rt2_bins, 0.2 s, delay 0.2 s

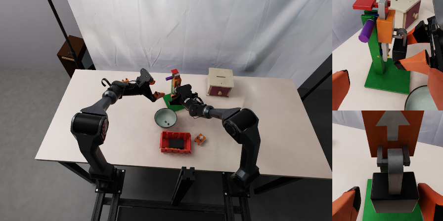R 448 -20 129, 79 35 -50, 40 -92 -1, 67. L 412 94 215, 47 -73 -50, -84 -54 1, 90. Camera -193 48 943, 54 0 -84, 2 -100 2

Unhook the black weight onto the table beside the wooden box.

0 128 128 128 127 128 127 186 128 128 128 128 128 128 25
